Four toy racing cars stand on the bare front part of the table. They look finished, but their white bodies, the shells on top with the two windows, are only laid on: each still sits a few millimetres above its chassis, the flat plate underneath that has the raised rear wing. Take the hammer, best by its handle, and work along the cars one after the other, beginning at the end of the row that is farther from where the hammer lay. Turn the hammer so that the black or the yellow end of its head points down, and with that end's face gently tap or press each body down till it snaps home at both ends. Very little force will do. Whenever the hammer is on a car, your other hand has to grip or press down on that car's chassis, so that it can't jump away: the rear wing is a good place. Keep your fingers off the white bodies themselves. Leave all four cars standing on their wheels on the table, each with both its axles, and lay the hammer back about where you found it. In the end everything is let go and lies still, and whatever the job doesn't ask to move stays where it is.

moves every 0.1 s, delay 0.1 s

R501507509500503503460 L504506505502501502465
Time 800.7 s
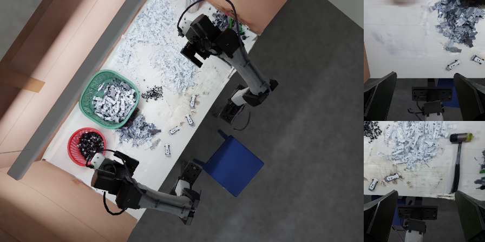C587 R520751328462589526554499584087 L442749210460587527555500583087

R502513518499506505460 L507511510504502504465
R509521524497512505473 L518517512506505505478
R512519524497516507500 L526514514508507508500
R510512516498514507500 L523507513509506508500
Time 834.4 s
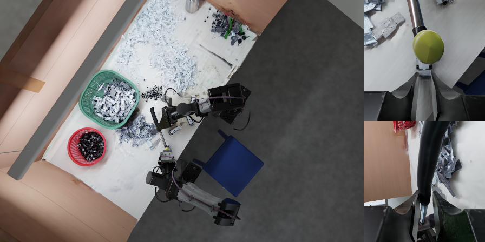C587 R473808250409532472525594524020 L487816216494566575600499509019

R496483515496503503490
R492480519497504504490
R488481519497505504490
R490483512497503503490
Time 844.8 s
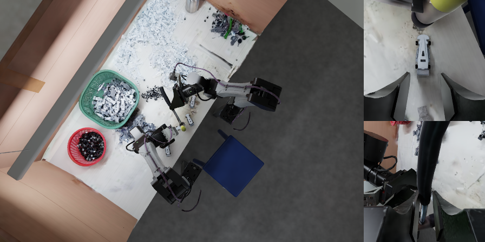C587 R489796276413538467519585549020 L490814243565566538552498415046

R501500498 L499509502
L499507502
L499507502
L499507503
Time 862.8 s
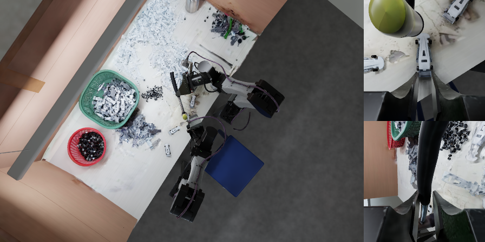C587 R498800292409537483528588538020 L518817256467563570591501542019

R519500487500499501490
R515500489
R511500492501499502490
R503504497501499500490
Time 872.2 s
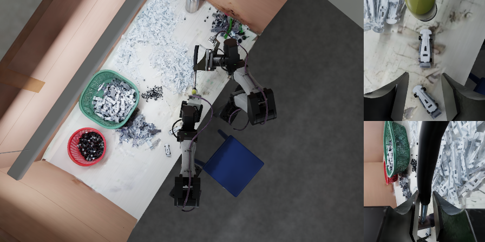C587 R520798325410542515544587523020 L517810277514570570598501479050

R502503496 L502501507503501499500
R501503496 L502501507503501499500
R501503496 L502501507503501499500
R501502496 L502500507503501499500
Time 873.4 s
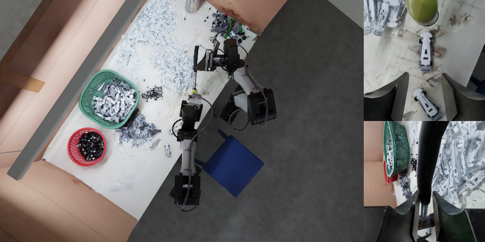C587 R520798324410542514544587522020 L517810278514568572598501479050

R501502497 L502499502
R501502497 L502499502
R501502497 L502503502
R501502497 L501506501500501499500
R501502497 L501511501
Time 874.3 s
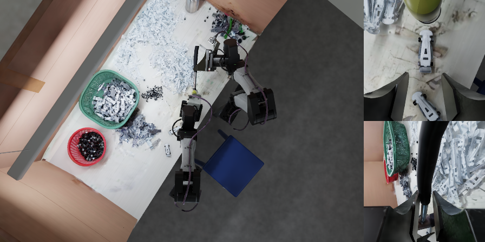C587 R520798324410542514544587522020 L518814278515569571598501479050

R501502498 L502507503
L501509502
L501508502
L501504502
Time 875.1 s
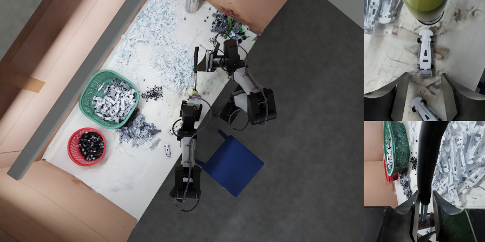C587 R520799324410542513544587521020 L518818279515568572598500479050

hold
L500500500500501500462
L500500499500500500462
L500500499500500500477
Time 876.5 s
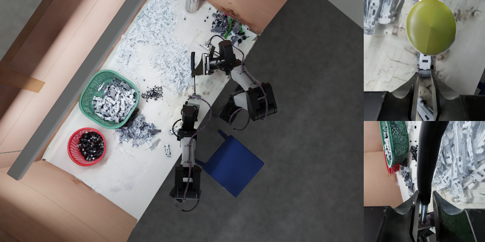C587 R517802318411545500545588516020 L518818279515568572598501479019

R483503492493489499490
R485505493493491499490
R487504496494492499490
R488508503496494499490
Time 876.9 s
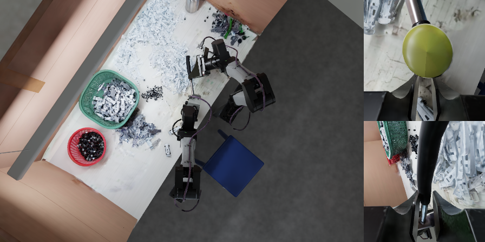C587 R513805315412547488545588513020 L518818279515568572598501479019

R488512507498495499490
R491517511502498497490
R493519514506500495490
R495515515509500495490
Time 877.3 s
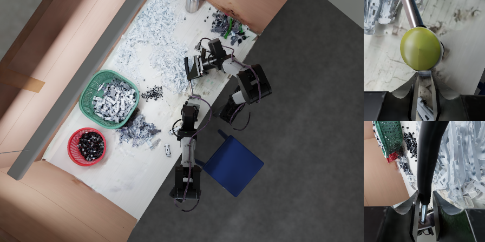C587 R512810315414549484548587509020 L518818279515568572598501479019

R496515513509500495490
R496509509506499497490
R495505506503499498490
R494495498494498500490
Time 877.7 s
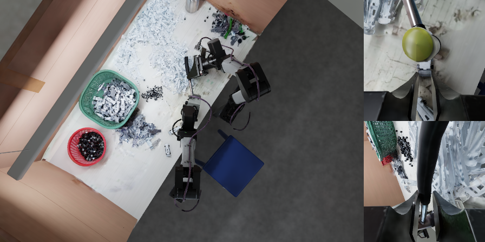C587 R512812316415551486550586512020 L518818279515568572598501479019

R494487490486498502490
R500482493491501503490
R507478496497504504490
R511476508507508505490
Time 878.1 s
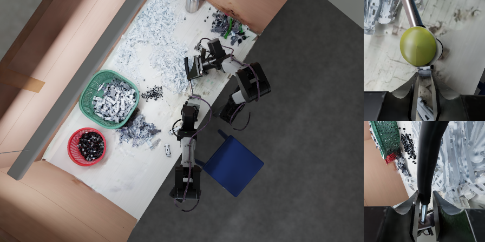C587 R512810315415549484549587508020 L518818279515568572598501479019

R513478515512510506490
R509487513508507504490
R507492512508507502490
R506492512508506502490
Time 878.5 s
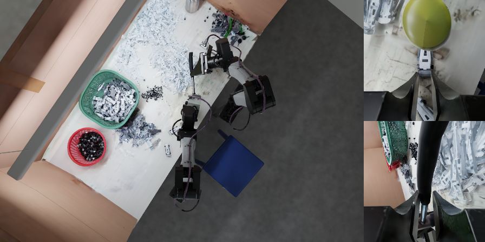C587 R516803319411546498545588514020 L518818279515568572598501479019

R507491513510507502490
R505492513509506501490
R504495511508505500490
R504496511507505500490
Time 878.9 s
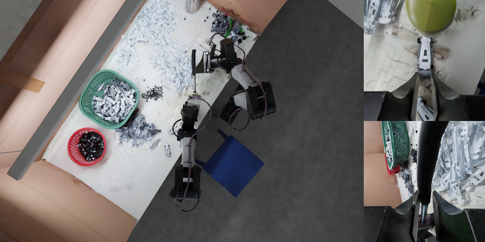C587 R518801321410543505543588518020 L518818279515568572598501479019

R505497512507505499490
R506496513507506499490
R504497511507505499490
R501498509505503499490
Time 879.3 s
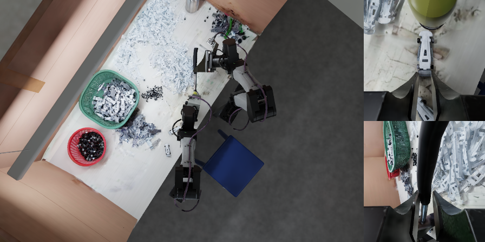C587 R520799323410542510543588520020 L518818279515568572598501479019

R498499507503502499490
R497499507
R497500508
R498500508502502499490
R498500508502502499490
R498500508502502499490
R498500508502502499490
R498500508502502499490
R498500508502502499490
R498500508
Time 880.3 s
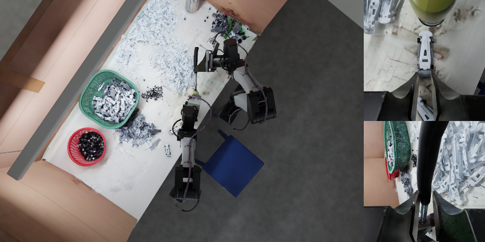C587 R520798323410542511543588521020 L518818279515568572598501479019

R498500507
R498500506
R499500504
R499499502
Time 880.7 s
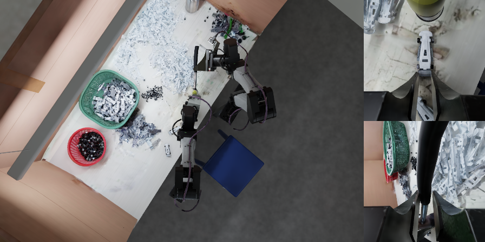C587 R520799324410542513544587522020 L518818279515568572598501479019

R499499502
R498499502
R499499502
R499499502
R499499502
R498499502
R499499502
R499499502
R499499502
R499499502
R498499502
R498499502
R499498502
R499498501
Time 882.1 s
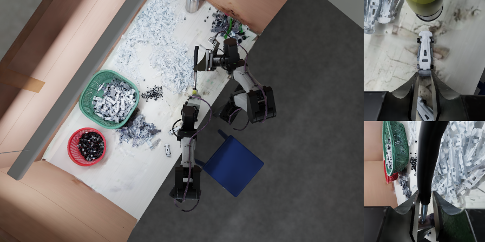C587 R520799324410543513544587521020 L518818279515568572598500479019

R498497501
R500491503498499500490 L500499500500500500532
R501484504496499500490 L500499500500500500532
R506484512491505497490 L500491498498500500522
R510489516487511494490 L500483496496500500500
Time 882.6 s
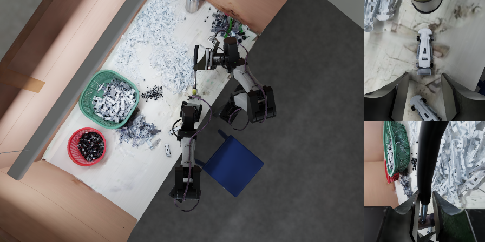C587 R520796327411543513545587520020 L518818278515569571598500479049

R516496518482516492490 L499470495496501500500
R519500519478519491490 L499459498
R520501519477521491490 L496453495502502500500
R520501518478521491490 L492453489502503499500
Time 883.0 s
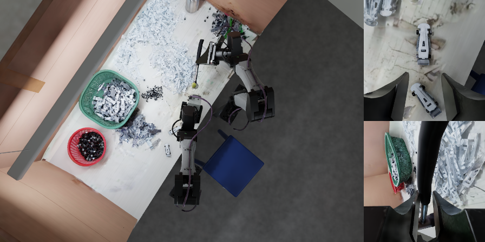C587 R524794334417551521552585499020 L517809275515572568598499479049

R515501511483515493490 L493467490501503500500
R515503510483515493490 L491479484501503499500
R517503510482516493490 L490489477500503499500
R519503512480519493490 L486490478501502499500
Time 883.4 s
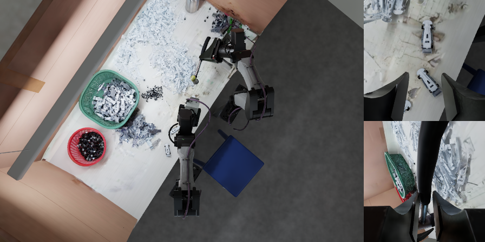C587 R528795338423559525556581482020 L514802270516571568598499479049

R521503512480520492490 L486490482503501500500
R520504510479520492490 L493492495504501500500
R520504508479520492490 L498494503505501501500
R520505506478521492490 L501496507504502500500
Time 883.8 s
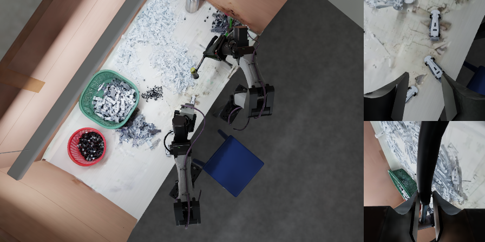C587 R534795343434569529555571456020 L509798265514570570598499481049

R521505505479521492490 L501497507504502500500
R521505504478521491490 L501496507504502500500
R520505503478521491490 L501496507504502500500
R520505501479521491490 L501496507504502500500
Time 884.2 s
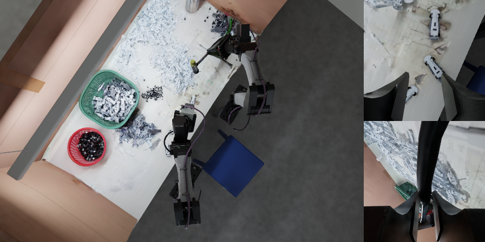C587 R539797346445579528550557435020 L509798265514570570598499480049

R520505498479521491490 L501496507504502500500
R519505497478521491490 L501496507504502500500
R518505496478521491490 L501496507504501500500
R515505495478521491490 L500496507504501501500
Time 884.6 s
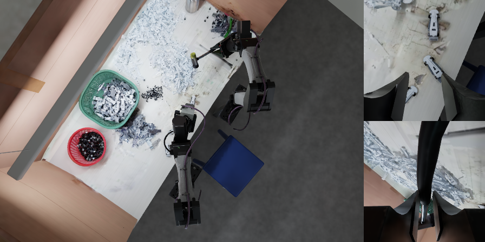C587 R543798348455586524541544420020 L510798265515570570598499479049

R514504492478520490490 L499496506503500501500
R513504491478520490490 L500497505
R513503490478520490490 L500497505
R511504488478520490490 L499497505
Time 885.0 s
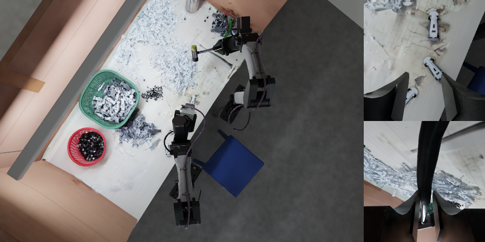C587 R547798350466592518526528407020 L510798265516569570598500479049

R511504487477520489490 L499497505
R510504487477519489490 L500497505
R509503487477519489490 L500497505
R508503486477519489490 L500497505
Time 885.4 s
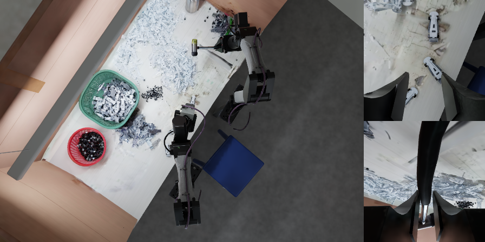C587 R548799351475597508508510401020 L510798265516569570598500479049

R508503484477519489490 L499497505
R507504484477519489490 L500497505
R506505483476519488490 L500497504
R504507486477518488490 L500498504
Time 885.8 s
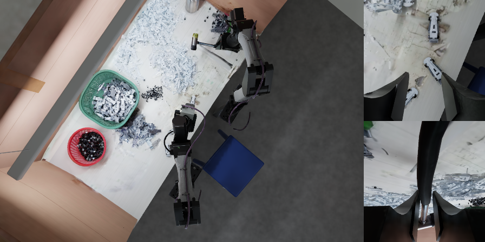C587 R549801352482598496489494401020 L510798265516569571598500479049

R503508488478516489490 L499498504
R502515497484512491490 L499498504
R502518502490507493490 L499498503
R502518503494503495490 L500498503
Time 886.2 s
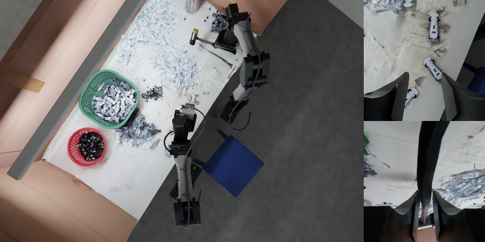C587 R548805355486598485473482405020 L510798266516569571598500479049

R504517497494500495490 L500498503
R505516491494498496490 L500498503
R506516485492497496490 L499498503
R506516481491497496490 L499498503
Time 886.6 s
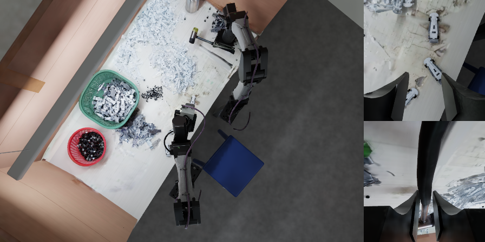C587 R547810358486598485470482406020 L510798266515569571598500479049

R507516477490497496490 L499499503
R508516475490497495490 L500499503
R506511479491498497490 L500499503
R505507484492499498490 L500499502
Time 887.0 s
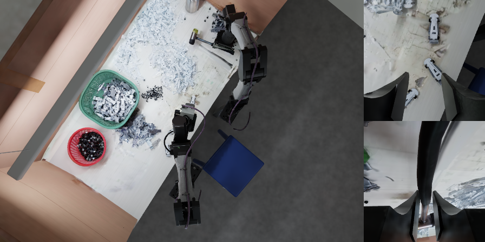C587 R547812357487598483470480407020 L510798266515568571598500479049

R503505488493500499490 L499499502
R503504487493500499490 L499499502
R503503487493499499490 L499499502
R503502486493499499490 L499499502
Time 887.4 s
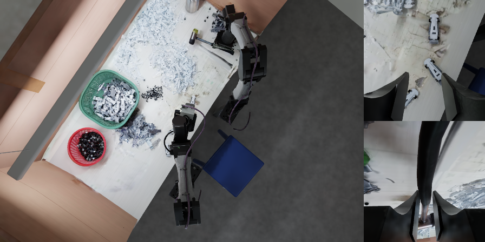C587 R547813357487598484469480407020 L510798266515568571598500479049

R503502485493499499490 L499499502
R503502485493499499490 L499499502
R503502485493499499490 L499499502
R503502484493499499490 L499499502
R503502484493498499490 L499499502
R503502484493498499490
R503502484493498499490
R503502484493498499490
R503502484493498499490
R503502485493499499490
R502502486493499499490
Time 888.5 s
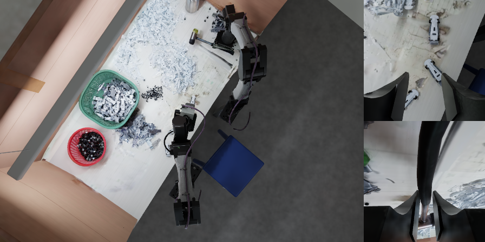C587 R548813357487598483469479407020 L510797266515568572598500479049

R501502489495499499490
R501501492496499499490
R501500493
R502500494
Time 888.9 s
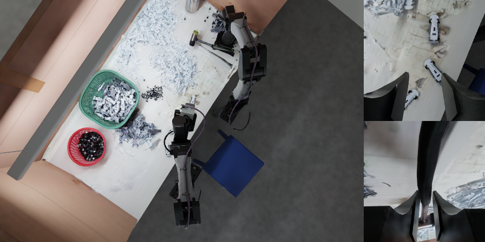C587 R548814355487597480469477408020 L510797266515568572598500479049

R502500494
R502500495
R501500495
R501500495
R501500495
R501500495
R502500495
R501500496
R501500497
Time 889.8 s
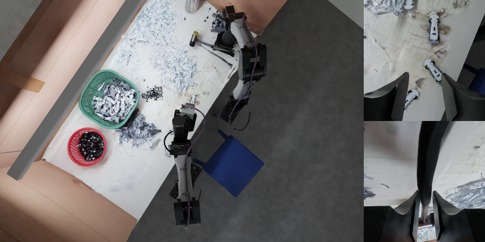C587 R548814354488597478469476408020 L510798266515568572598500479049

R501500498
R501500498
R501500498
R501501501
R501501504500500500490
R500502506
R500502508
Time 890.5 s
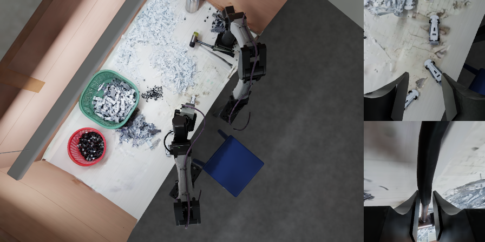C587 R548814354488597477469474409020 L510797266515568572598500479049

R499503509
R499503511
R499503513503501500490
R499504513502501500490
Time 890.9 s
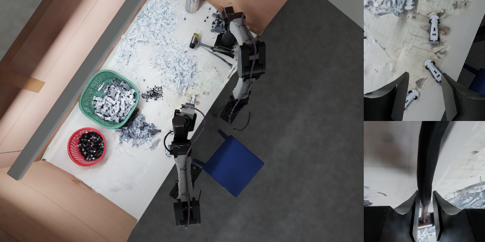C587 R548817353488596474468471410020 L510797266515568572598500479050

R499504514
R499504514503500500490
R499504513502500500490
R499504513
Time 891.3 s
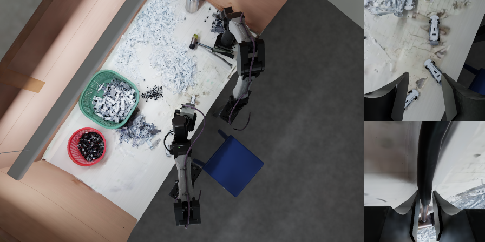C587 R548819353489595471468469410020 L510797266515568572598500479050

R499505513502501500490
R500505512502501500490
R500505512502501500490
R500500500500500500490
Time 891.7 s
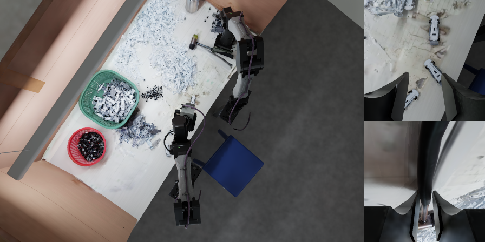C587 R548821354489595469468467411020 L510797266515568572598500479050

R500500500
hold
hold
R501499499500500500522
R501499497499500500522
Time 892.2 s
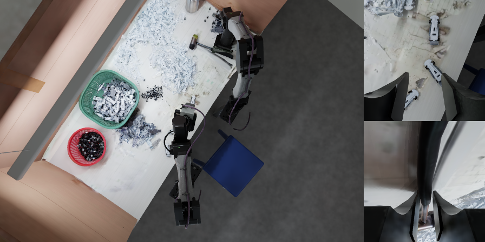C587 R548821354489594469468467411020 L510797266515568572598500479050

R504489494497499499519
R507479491495498498500
R509468493495498497500
R510459498497498497500
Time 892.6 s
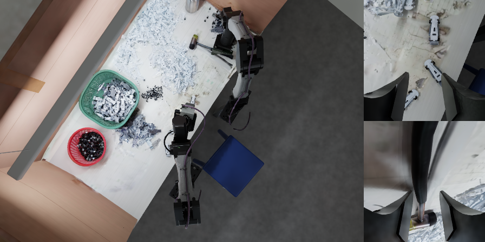C587 R548819353488593466469464412040 L510797266515568572598500479050

R510456501499498497500
R511454501500498497500
R510459503502498497500
R509464505504499497500
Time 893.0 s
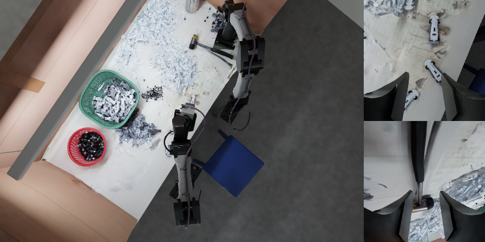C587 R548809356488593465469463413040 L510797266515568572598500479050

R507476504504499498500
R504485503504500498500
R504490502503500498500
R504491502503500498500
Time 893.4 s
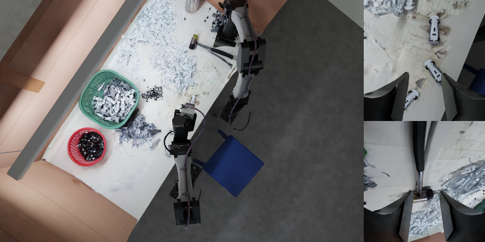C587 R548804357488593467469464412040 L510797266515568572598500479050

R504491502503500498500
R504490502503500498500
R504490502503500499500
R504491502503500499500
R504491502503500498500
R504491502503500498500
R504491502503500498500
R504490502503500498500
R504491502503500499500
R504491502503500499500
R504491502503500498500
R504491502503500498500
R504491502503500498500
R504491502503500498500
R504491502503500499500
R504491502503500498500
R504491502503500498500
R504491502503500498500
R504491501503500499500
R504491502503500499500
R504491501503500498500
R504491501503500498500
R504491501503500499500
R504491501503500499500
R504491501503500498500
R504491501503500498500
R504491501503500499500
R504491501503500499500
R504491501503500498500
R504491501503500498500
R504491501503500498500
R504491501503500499500
R504491501503500499500
R504492501
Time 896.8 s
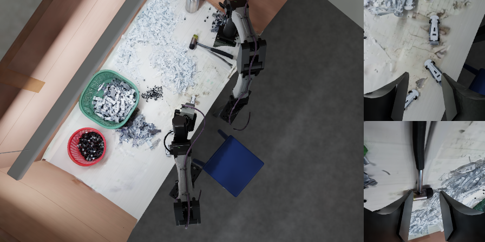C587 R548803357487594467469465412040 L510797266515568572598500479050

done
